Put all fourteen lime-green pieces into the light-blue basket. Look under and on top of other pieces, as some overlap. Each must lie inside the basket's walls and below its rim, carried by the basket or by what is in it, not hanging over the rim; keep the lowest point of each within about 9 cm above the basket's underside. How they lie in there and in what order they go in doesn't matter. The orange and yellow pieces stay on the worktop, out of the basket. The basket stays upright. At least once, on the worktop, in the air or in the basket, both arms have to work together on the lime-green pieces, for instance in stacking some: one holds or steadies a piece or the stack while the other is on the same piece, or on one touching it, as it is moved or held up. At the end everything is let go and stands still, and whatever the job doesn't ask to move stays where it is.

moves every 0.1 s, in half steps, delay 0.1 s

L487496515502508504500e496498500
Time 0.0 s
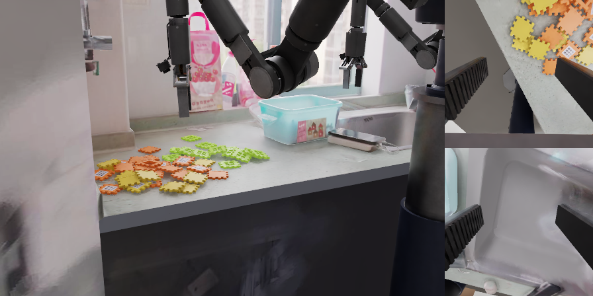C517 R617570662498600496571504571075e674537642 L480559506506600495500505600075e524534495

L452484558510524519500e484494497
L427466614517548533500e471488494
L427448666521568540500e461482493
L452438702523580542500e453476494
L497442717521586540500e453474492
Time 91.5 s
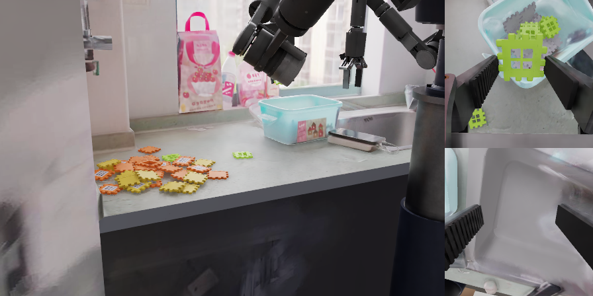C517 R617570662498600496571504571075e674537642 L547552605517591539598487488054e515517505

hold
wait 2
L505520516502498502490e510508503
L524572552504492504490e537528507
L549624582509488507490e567548513
L571644589513490511490e587558511
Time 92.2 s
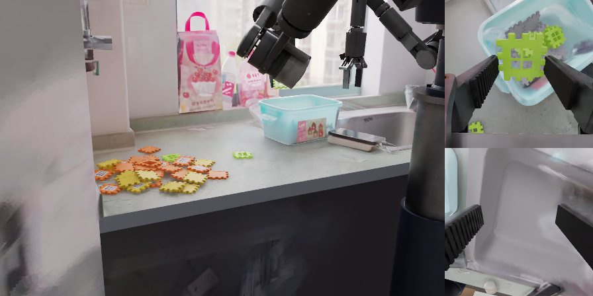C517 R617570662498600496571504571075e674537642 L549561614513589544599490492053e519519506

L580630572513498513490e585552507
L566586543509502509490e561534505
L535536513e526514500
L512510499
hold
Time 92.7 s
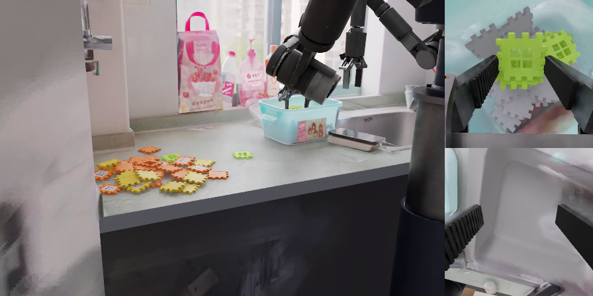C517 R617570662498600496571504571075e674537642 L562583627505586551600498494053e534528508

hold
hold
L500498500500500500514
L500496498500500500510
L497476486500500500508
L494456472e497512488
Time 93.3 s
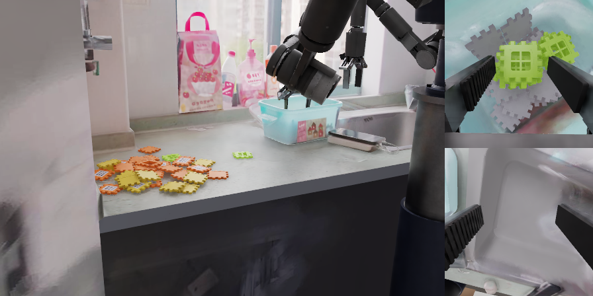C517 R617570662498600496571504571075e674537642 L562581626505586551600498493061e533528508

L479442458492498501500e490498497
L468438444484496499500
L454434445484496499500
L445438444482496501500
L439442443482494501500
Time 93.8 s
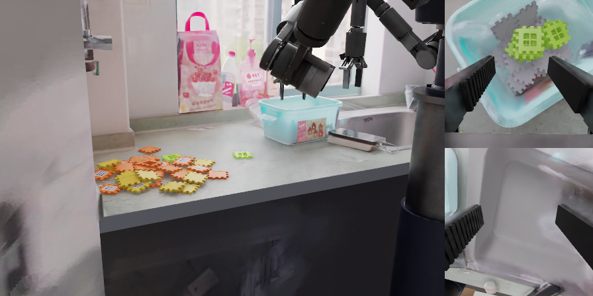C517 R617570662498600496571504571075e674537642 L555567613504591540600497496061e529524509

L441442444482494501500
L446450450482496501506e453440510
L453454458482496501506e453434510
L464470477490496503505
L488486497
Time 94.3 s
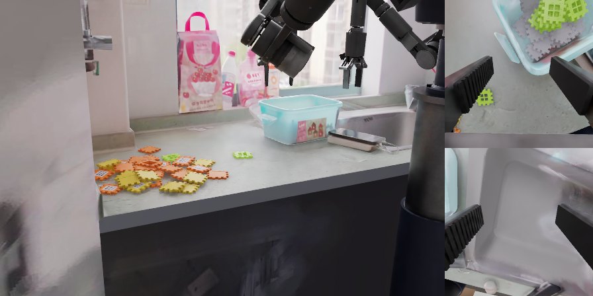C517 R617570662498600496571504571075e674537642 L542555599502597525600498500065e520513510

hold
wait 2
L464554475490498501500e490524481
L390670406472492500500e471576432
L344756330456488501500e461616389
L400672374470490500500e476576422
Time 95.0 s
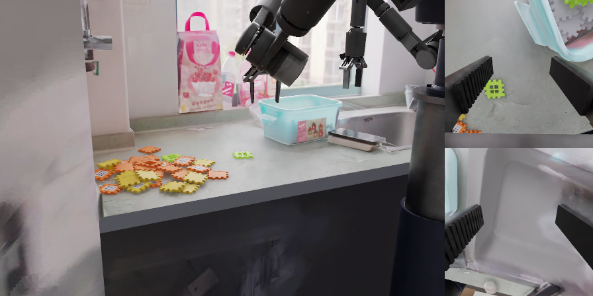C517 R617570662498600496571504571075e674537642 L528575588500599513600499503066e516518505

L447606408480494500500e488546447
L472552454490498501500e494522472
L488524477
hold
hold
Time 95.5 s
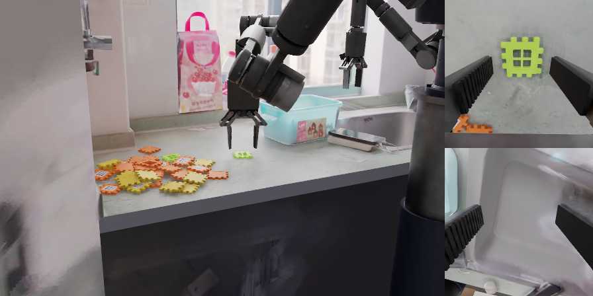C517 R617570662498600496571504571075e674537642 L515597569500600498600500508066e513529492

hold
L500510502
L502520504
L502524502502500498500
L502524500
L500520496
L500516498
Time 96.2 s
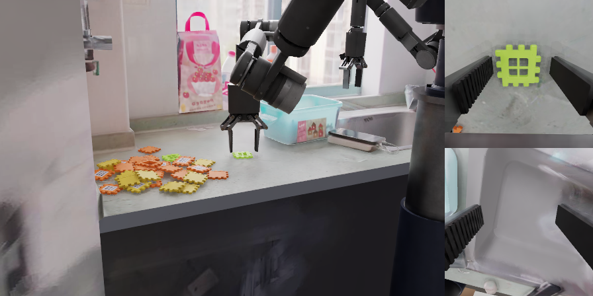C517 R617570662498600496571504571075e674537642 L516600571501600500600499508066e513530492

L500508498500502500490
L500500498500502500490
L500496500500500500474
L500496500500500500482
L500484500500500500485
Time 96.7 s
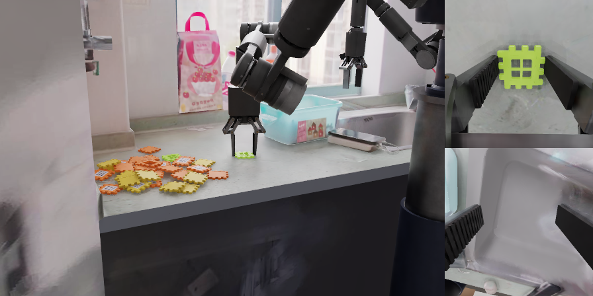C517 R617570662498600496571504571075e674537642 L516602571501600501600499507054e513531491

L500474500500500500485
L500448504510510497485
L505430508518522497490
L520424526522524496490
L538426545524524494490
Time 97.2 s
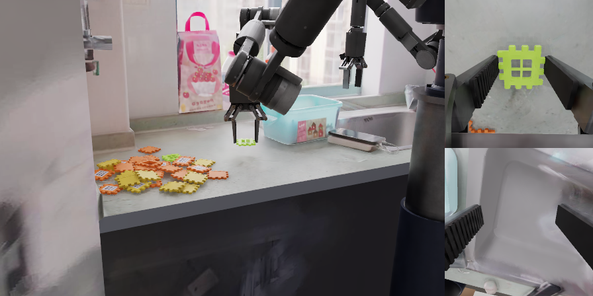C517 R617570662498600496571504571075e674537642 L518590573503600508600497497053e511530490

L551432558524524494490
L557438564522524494490
L561442565522526494490
L562442567524526494490
L561442565522524494490
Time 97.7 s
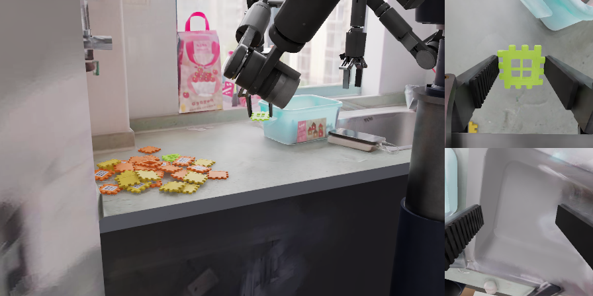C517 R617570662498600496571504571075e674537642 L531574588512596526596495473053e511527493

L561442565522524494490
L562440567524524494490
L561442565522524494490e500470524
L561442565522526494490e496464526
L557440564522526496490
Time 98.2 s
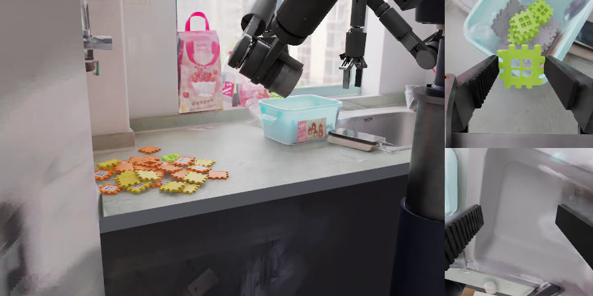C517 R617570662498600496571504571075e674537642 L547559605526587541587497451053e513522499

L553448558522524494490
L550454552522524494490
L526474528512512497490e492484507
L507492508e488488499
L496500498
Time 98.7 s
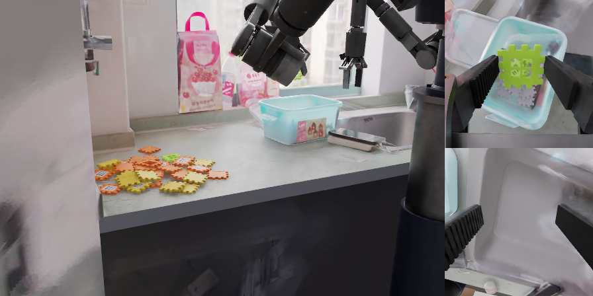C517 R617570662498600496571504571075e674537642 L560548617538578549577503436053e514517504

hold
hold
hold
L507510508e504502502
L522532524502502496490e515506507
L542562543501504492490e529510514
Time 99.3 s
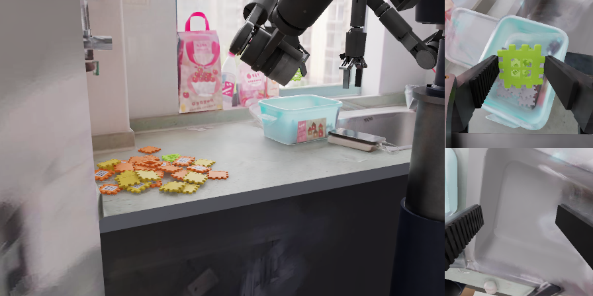C517 R617570662498600496571504571075e674537642 L559550619538578549577503436053e515517504

L554588554501504492490e542512521
L561602557501502492490e550512524
L558606552502502494490e552512524
L551598542502502496490e550510522
L539580531502500498490e539508517
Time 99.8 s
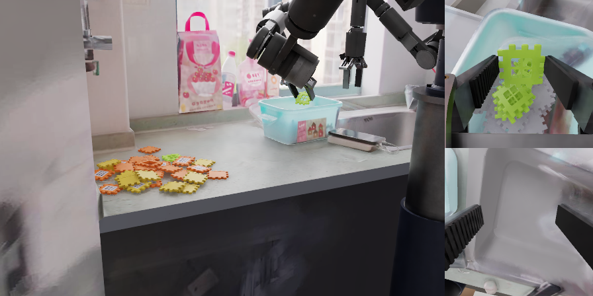C517 R617570662498600496571504571075e674537642 L571573633543574551576501434053e524519509

L524550518e525504510
L510522505e510502503
L504506500
hold
hold
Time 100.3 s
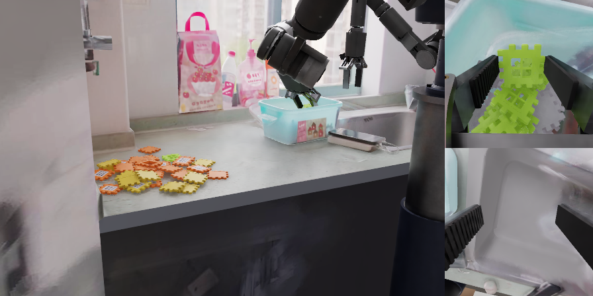C517 R617570662498600496571504571075e674537642 L575582636543574551576501435053e529520511

hold
hold
L500498498500500500514
L498496498500500500510
L487478485500500500508
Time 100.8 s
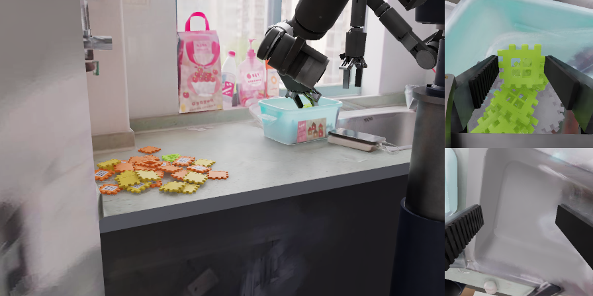C517 R617570662498600496571504571075e674537642 L575581636544574551575501434057e528520511

L476458470
L456442457494484500500
L444432448486470501500e459512467
L436432447484468503500e466504477
L432432451484468501500
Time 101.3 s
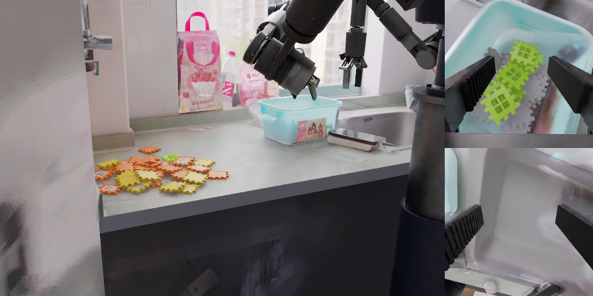C517 R617570662498600496571504571075e674537642 L568569626537578551584496446061e521521506

L432444457484468503513
L435450465484466503513
L465472483492482503510
L490488499
hold
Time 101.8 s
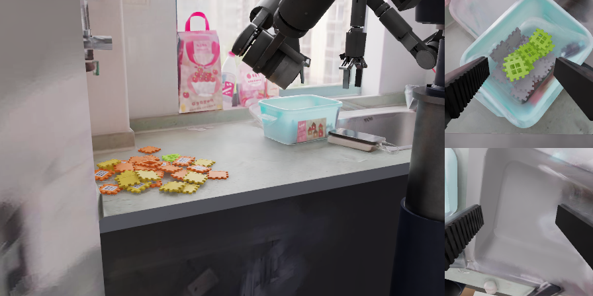C517 R617570662498600496571504571075e674537642 L555557618524584548594492468073e515517504

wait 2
L455522490494488498500e491504489
L346578454476458500500e467512466
L223638394456422501500e443516438
L305596419470446502500e458510455
L288596376466440503500e453510444
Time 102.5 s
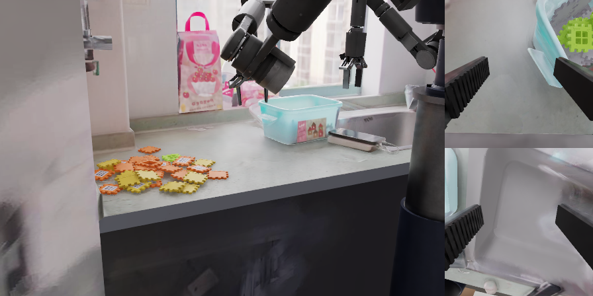C517 R617570662498600496571504571075e674537642 L520574605508592537599490504073e508519497

L225618301454412504500e442510424
L306580353470440504500e457508441
L363554368476454504500e468504452
L388542378478458502500e475502462
L432522427488478501500e484500477
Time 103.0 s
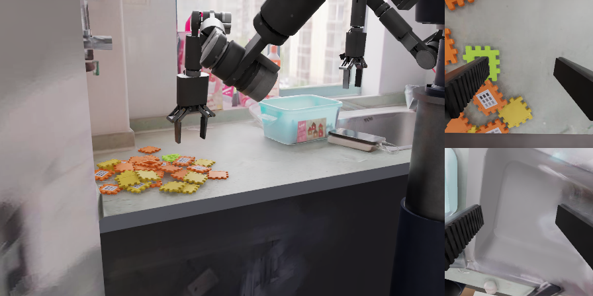C517 R617570662498600496571504571075e674537642 L473594569493599510583501556073e499521484

L485504485
hold
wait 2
L496506504500504500500
L495514508502508498500
L494518506502508498500
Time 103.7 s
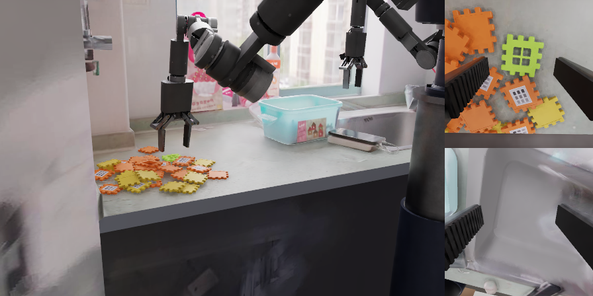C517 R617570662498600496571504571075e674537642 L466597563492599506580503559073e496521481

L496518504502508498500
L498518502502508498500
Re511494509 L498520500500508496500
Re511492511 L500516500
L498512498
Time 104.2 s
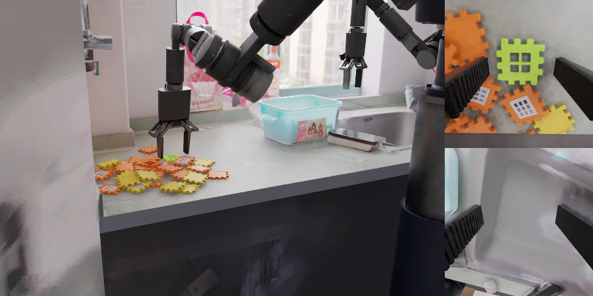C517 R617570661498600496570504571075e675537642 L466602564495600508585500553073e496521481

L500504500502500500483
L500498500500500500483
L500496500500500500469
L500496500500500500481
L497498508500500500485
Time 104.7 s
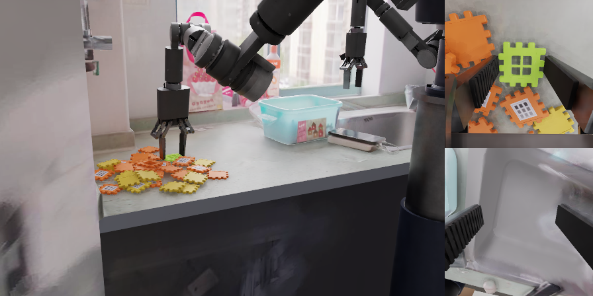C517 R617570661499600496570504571075e675536643 L465601565495599509585500553054e496521482

Re511492511 L491496519500500500485
R494496496498500502460e511492511 L493488513500500500485
R494490496496500504460 L498482504
R481482487492500507469 L506468506508514499490
R473476482493502509489 L513458509518528499490
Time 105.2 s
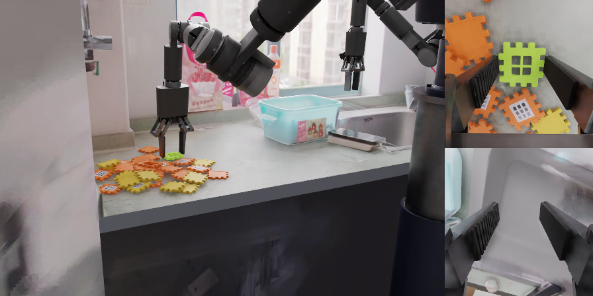C517 R616569660497600494570506571038e675535644 L466599568496599510586499550054e496519483

R464468477495502508505 L525458514522530498490
R458464473494500506500 L539462515520530498490
R456460471493500509500 L548462522520530496490
R456460471493500509500e468480505 L548462524520530496490
R456460471495500508500e470478506 L548462524520530498490
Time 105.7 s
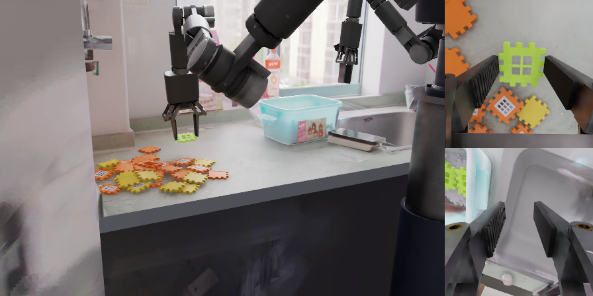C517 R607560655490599489571515569033e668533644 L476587574504596528597489522054e493523474

R458460473494500506500 L550462524520530498490
R456460471492500507500 L550464524520530496490
R454460472493500509500 L550462524522530496490
R456460471495500508500 L550462524522530496490
R458460471494500506500 L550464524520530496490
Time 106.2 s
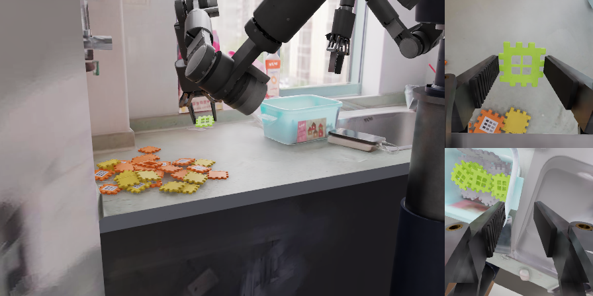C517 R596551648484597483570523568033e659528643 L490577581517588544598485491054e493525469

R456458471493500509500 L550462524520530498490
R456458471493500509500e472476502 L550460526520530498490
R455460469494500506500e474474502 L550462526520530496490
R458462473494500506500 L550460526520530496490
R458460471493500509500 L550460526520530496490
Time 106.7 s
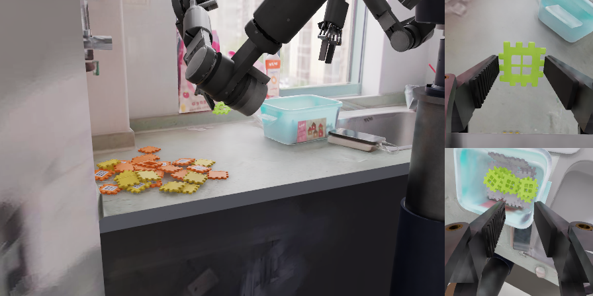C517 R585541641478595478568531566033e650523642 L503568587533579551591488460054e493526468

R457460469493500509500 L550460528522530496490
R457458469494500506500 L550460528522530496490
R458458471494500506500 L552460528520530496490
R460462473493500509500 L546462526520530496490
R466468477493500509500 L542466523520530496490
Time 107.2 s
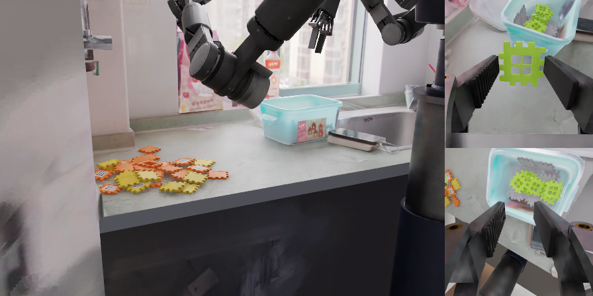C517 R575531634472592473566539564033e642518639 L516558594551567554575496434053e494524473

R481482485 L521480512510516497490
R493494492 L504492506502504498492
L500498502500500500505
hold
R500500500
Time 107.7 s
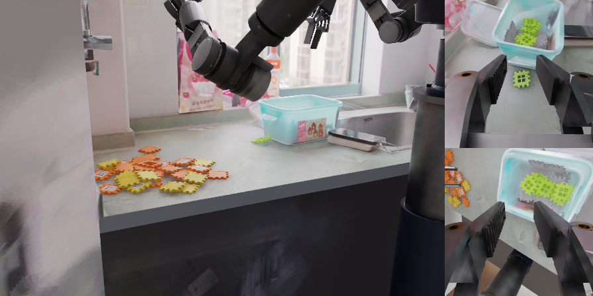C517 R572528632469591471565542563033e639516638 L520555596558563552568499426036e495523477

hold
hold
hold
hold
L500498500500500500532
L500496500500500500532
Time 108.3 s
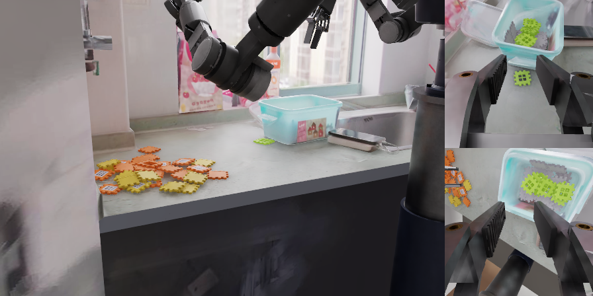C517 R571528632469590470565543563033e639516638 L520554596558563552568499426040e495522477

L500498500500500500522
L500498500500500500505
hold
hold
L504522504496498502500e506504506
L517578513483492509500e521514516
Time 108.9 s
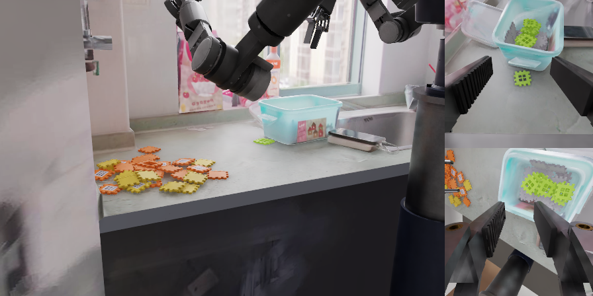C517 R571528631469590470565543563033e639516638 L520554596557563552568499427066e496523478

L534634521473486516500e539524531
L550662522470486522500e553534540
L554656520474488526500e559534541
L554620520482490524500e553528536
L539572511489496515500e536518523
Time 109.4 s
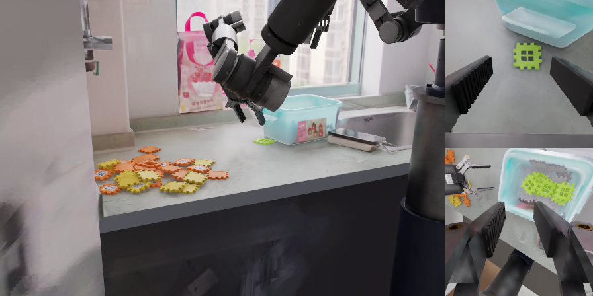C517 R571528631469590470565543563033e639516638 L527588602536583543578498437066e505528485

L520528504496500504500e517508509
L506506502
hold
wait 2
L502510500
L504518502
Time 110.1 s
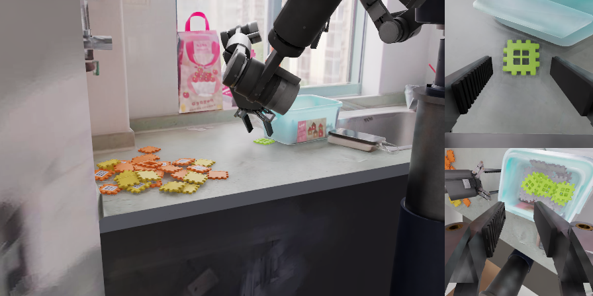C517 R571528631469590470565543563033e639516638 L532594603533585540578499438066e510531488

L506524504
L506524506
L508520505
L508518505
L506514506
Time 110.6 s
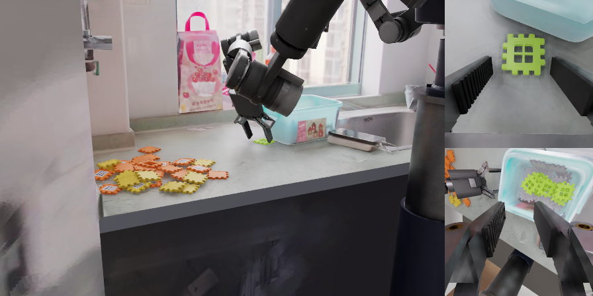C517 R571528631469590470565543563033e639516638 L532600604533585541579499439066e511532488

L504512506
L502504502500500502489
L500498500500500502489
L500496498500500500474
L500498498500500500481
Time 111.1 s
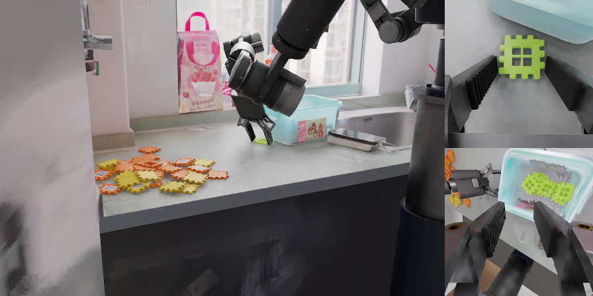C517 R571528631469590470565543563033e639516638 L533601605532585541579500438055e512532489

L493492492500500500486
L489486489500500500486
L473474484511498491486
L460466479525496482490
L449458464526494480490
